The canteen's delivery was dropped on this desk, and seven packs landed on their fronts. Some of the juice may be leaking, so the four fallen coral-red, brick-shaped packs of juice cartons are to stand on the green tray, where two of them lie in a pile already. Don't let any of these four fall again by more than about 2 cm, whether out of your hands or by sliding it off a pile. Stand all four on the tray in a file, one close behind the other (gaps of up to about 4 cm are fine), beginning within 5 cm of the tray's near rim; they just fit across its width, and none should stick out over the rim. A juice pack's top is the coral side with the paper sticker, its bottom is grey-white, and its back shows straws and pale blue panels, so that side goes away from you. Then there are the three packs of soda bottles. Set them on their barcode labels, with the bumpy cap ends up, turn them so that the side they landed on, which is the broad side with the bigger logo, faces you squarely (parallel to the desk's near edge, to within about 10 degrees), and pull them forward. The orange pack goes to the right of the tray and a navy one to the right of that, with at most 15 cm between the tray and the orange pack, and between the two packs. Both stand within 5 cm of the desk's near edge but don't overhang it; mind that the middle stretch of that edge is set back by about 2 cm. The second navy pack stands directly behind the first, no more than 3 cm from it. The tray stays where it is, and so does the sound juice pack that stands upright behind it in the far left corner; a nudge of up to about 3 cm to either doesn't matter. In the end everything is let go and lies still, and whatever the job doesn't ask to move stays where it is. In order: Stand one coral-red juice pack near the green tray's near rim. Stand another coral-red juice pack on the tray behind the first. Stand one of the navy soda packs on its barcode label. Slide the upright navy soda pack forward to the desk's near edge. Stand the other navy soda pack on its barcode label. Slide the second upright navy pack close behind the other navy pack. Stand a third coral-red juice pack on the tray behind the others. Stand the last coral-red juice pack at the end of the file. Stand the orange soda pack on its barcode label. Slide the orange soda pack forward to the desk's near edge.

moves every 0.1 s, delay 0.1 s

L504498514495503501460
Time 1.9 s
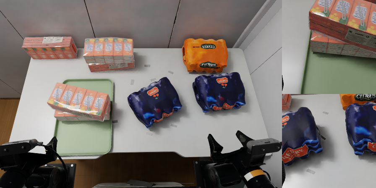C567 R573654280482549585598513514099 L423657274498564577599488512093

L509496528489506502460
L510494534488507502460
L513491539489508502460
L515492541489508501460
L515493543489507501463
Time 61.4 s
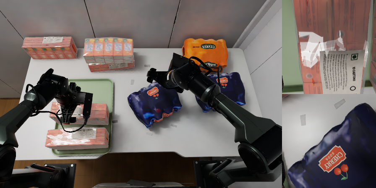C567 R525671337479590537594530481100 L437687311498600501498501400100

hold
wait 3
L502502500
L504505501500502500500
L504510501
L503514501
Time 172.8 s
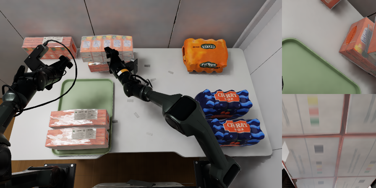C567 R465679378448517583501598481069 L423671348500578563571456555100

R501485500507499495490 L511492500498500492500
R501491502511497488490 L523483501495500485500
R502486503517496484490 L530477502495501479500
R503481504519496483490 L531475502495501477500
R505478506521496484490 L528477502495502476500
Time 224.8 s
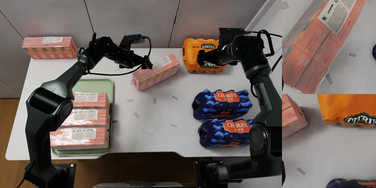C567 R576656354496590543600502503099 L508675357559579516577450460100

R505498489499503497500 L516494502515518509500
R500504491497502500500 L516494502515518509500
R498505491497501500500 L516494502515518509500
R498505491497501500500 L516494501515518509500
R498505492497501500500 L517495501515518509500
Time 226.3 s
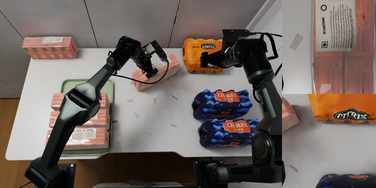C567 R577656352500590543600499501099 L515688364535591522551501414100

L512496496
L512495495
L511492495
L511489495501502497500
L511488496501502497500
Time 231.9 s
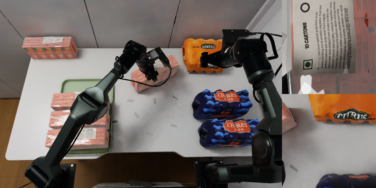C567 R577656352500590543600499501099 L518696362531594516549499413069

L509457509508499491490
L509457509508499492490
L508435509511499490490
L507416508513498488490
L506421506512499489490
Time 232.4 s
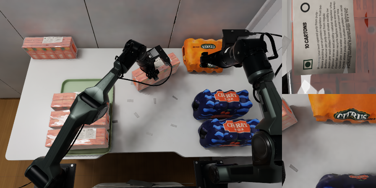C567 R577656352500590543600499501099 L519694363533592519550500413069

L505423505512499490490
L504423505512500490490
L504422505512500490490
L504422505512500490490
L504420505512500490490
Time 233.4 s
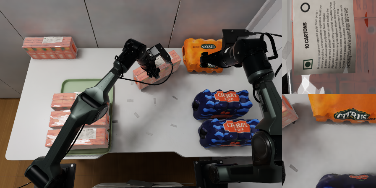C567 R577656352500590543600499501099 L520694364534592519551499414069

L502425502511500492490
L502419504512500491490
L502414505513500490490
L502410506514500490490
L502409506514500490490
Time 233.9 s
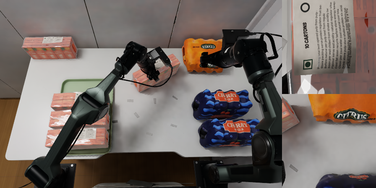C567 R577656352500590543600499501099 L520697363533593518551499414069

L501409505513500490490
L501409505513500490490
L501408505513500490490
L501409505513500490490
L502409505513500490490
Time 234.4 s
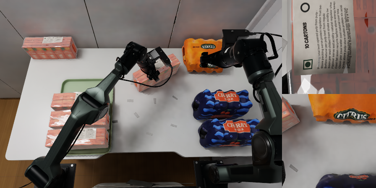C567 R577656352500590543600499501099 L520698363533593518551499414069

L502408505513500490490
L502409505513500490490
L502409505513500490490
L502409506513500490490
L502410506513500490490
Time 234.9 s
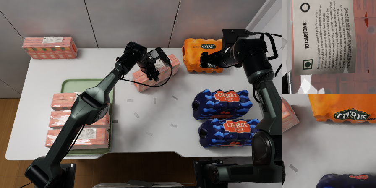C567 R577656352500590543600499501099 L520696363533593517550498414069

L503412506513499490490
L503415508514499490490
L503418507513499490490
L503418507513499490490
L500500500500500500490
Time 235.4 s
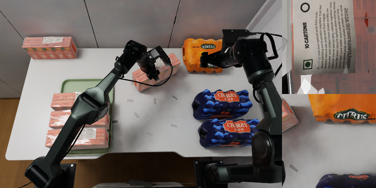C567 R577656352500590543600499501099 L520695363533593518550499414069

hold
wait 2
L494501492
L489501485500502501490
L484496478500503500490
L482492473500504500490
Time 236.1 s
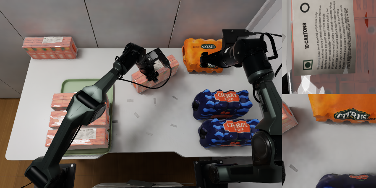C567 R577656352500590543600499501099 L517697359532593517550499413069

L482490472500504500490
L483491475501504499490
L490494485501503499490
L493498488
L494510489498502500490
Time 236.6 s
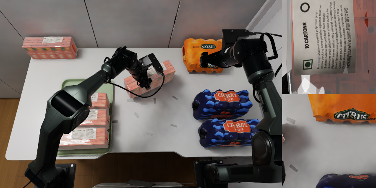C567 R577656352500590543600499501099 L511684350535592520545502411069

L493530488495501503490
L493552488491501506490
L490559484488502508490
L488555482488502509490
L492552486489502508490
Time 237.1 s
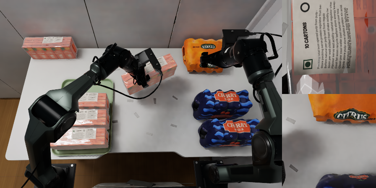C567 R577656352500590543600499501099 L508676345538590522543504410069

L496549493490501506490
L500550498491500506490
L501554499491500506490
L501556498490500506490
L500557499490499506490
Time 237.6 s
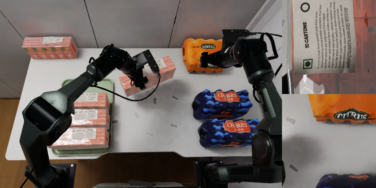C567 R577656352500590543600499501099 L507674344539589522542504409069

L500556499490499506490
L500552498491500506490
L499544497492500506490
L498533497494500505490
L498520498496500503490
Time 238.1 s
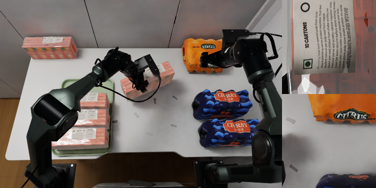C567 R577656352500590543600499501099 L508686344535592516542500409069

L499509499
L499502499
hold
hold
L490501505499507501490
L480501510499513501490
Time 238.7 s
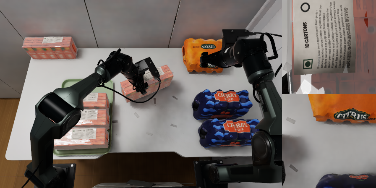C567 R577656352500590543600499501099 L507688343535593514542498409069

L468502514499519502490
L459502515499520502490
L464503510499517502490
L463504504498514502490
L462504498496512502490
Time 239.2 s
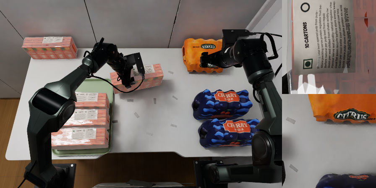C567 R577656352500590543600499501099 L491688352535593509520502402069

L469504492495511501490
L466505488494509501490
L462504485494508501490
L466503484494507501490
L463503484493506500490
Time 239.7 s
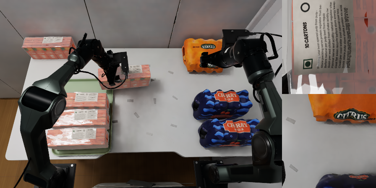C567 R577656352500590543600499501099 L478688353535593507511503401069

L460504483493505500490
L465504482493504500490
L464505480492504500490
L462506480492504500490
L468506479491504499490
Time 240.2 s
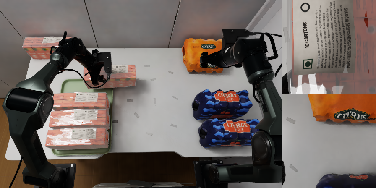C567 R577656352500590543600499501099 L462688354534594508509505401069

L467507477491504499490
L464507476491504499490
L469507475490504499490
L469508475490504498490
L472509474490504498490
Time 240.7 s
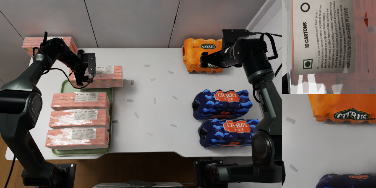C567 R577656352500590543600499501099 L444689353533594509507507401069

L476510473489504498490
L482510472489504497490
L487509473489504497490
L491509473489504497490
L495509473488503497490
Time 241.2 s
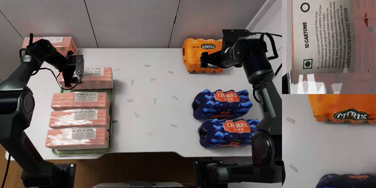C567 R577656351500590543600499501099 L435690352532594509506508400069

L497509473488503497490
L498509472488503496490
L498509472488503496490
L498509472488503496490
L500508473488503496490
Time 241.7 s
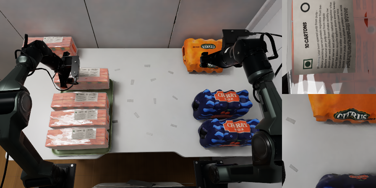C567 R577656351500590543600499501099 L431691351532594509506508400069

L503507473488503496490
L506507473488503496490
L508507473488503496490
L508507473488503496490
L508507474488503496490
L508507474488503496490
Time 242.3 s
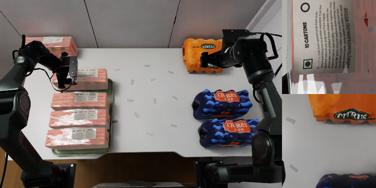C567 R577656351500590543600499501099 L430691351532594509506507400069

L507506476489503496490
L506505480491503497490
L505503486493502498490
L503502493496501498490
L502502497
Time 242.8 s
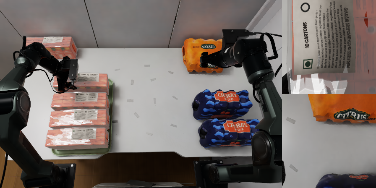C567 R577656351500590543600499501099 L432691345535594500504499400069

L501502499
L500502499
L499502499
hold
hold
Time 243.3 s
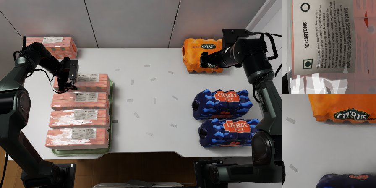C567 R577656351500590543600499501099 L432692345535594499504498400069

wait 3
L500503499501500497490
L500506499503499494490
L500511499503499495490
L501512501503499498490
L501509503
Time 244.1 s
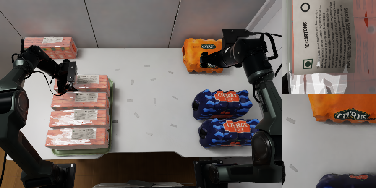C567 R577656351500590543600499501099 L432695344540592501503499400069

L500508502
L501509500
L501510498
L500511497
L500511497
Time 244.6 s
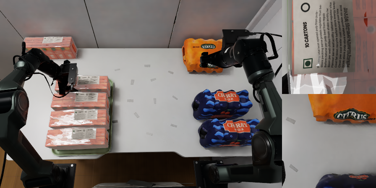C567 R577656351500590543600499501099 L432696344540591503504501400069

L499510496
L499510497
L499510497
L499510497
L499510497
L499509497
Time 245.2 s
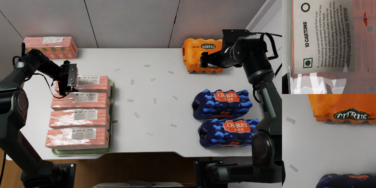C567 R577656351500590543600499501099 L432696344541591504504502400069

L499509498
L499508498
L498508498
L498507498
L499507497
L499507497
L499506497
L499506498
R508504512500499500460 L499503498499500500515
R517508523501498500460 L499501498499500500515
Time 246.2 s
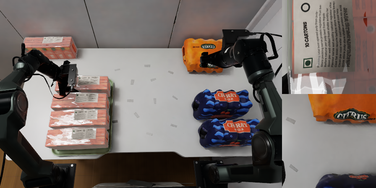C567 R577656352500590543600499502085 L432696344541591504504503400069

R524512532501497499460 L500499499500500500513
R519510527501497499460 L500499494
R519510528501496500460 L498493494498502500500
R521510531502496500463 L497486495498503500500
R525513535502496500479 L496481496498503500500
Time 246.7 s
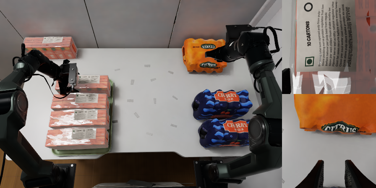C567 R587661364500591542600498506001 L432696345541591507506505400082

R519511527502497500500 L496481497498502501500
R520512526502497501500 L493472499500501503500
R522512528503496501500 L490464499502501505500
R527514533504495501500 L488457499504501507500
R521512526503496500500 L490465498503501506500
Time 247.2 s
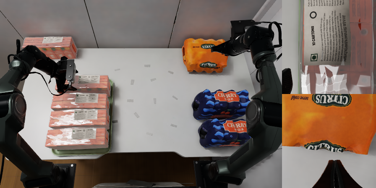C567 R595666374497590544600498509000 L431687346539592508507506400082

R521513525503496501500 L490469499505501508500
R523514527504496501500 L491471500506500510500
R526516531505495501500 L490469501508500513500
R521513523504497501500 L493475502507500511500
R522514522504496501500 L492475503509500511500
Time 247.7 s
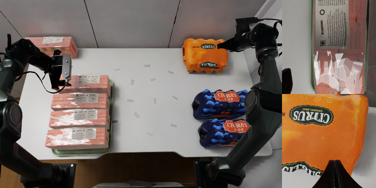C567 R605673383494589546599499514000 L429677345529594515507514401082

R523515524505496501500 L491474504510499512500
R527518528506495501500 L490471504511499513500
R521516521504496501500 L491477502508499511500
R522519518504496501500 L490477501508499511500
R522521518505495502500 L489476501509499512500
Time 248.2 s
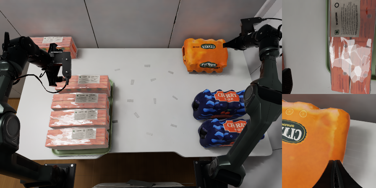C567 R614680392492586550598499518000 L427668347517595527507526404082

R525524520506494502500 L488472501510499513500
R519520516504496502500 L490476501508499511500
R516523512504496501500 L490477501508499510500
R512525510504497501500 L490479501507500509500
R510525510504497501500 L490479502508500509500
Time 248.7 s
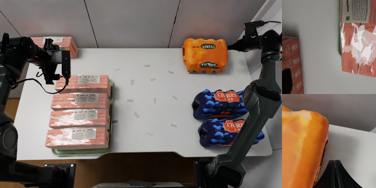C567 R622690398487583554597500523000 L424660348506593537504537407082

R510522511505497501500 L491481501507500508500
R508515509504498500500 L492484501506499507500
R506511507504499500500 L494488500503500505500
R504509505503500500500 L495491500502500504500
R501509504 L496493500501500504500
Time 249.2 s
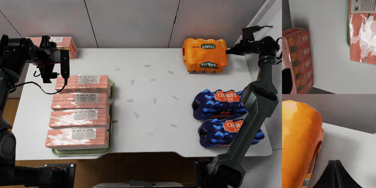C567 R624697400485581556597500526000 L423657348501591542503542409082

R500511502 L496493500501500504500
R499512501 L496493500501500503500
R500511502 L496492500501500503500
R500511502 L496493500
R500509502 L498494500
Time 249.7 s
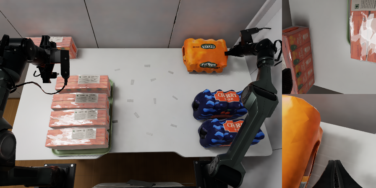C567 R624701400485581557597499526000 L422656348498590543501543410082

R500507501 L499496499
R500504501 L500498499
R500503501
R500502501
R500502501
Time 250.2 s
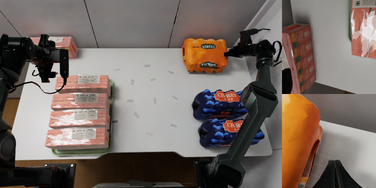C567 R624702400485581557597499526000 L422655348498590543501543410082

R500502501
hold
hold
hold
hold
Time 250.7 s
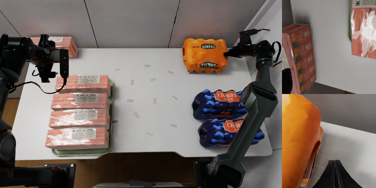C567 R624703401485581557597500526000 L421655348498590542501543410082

hold
R495500502
R488499504
R474502502498498502500
R461503501497495504500
R462499501498494504500
R458497501498493504500
R446500501496490506500
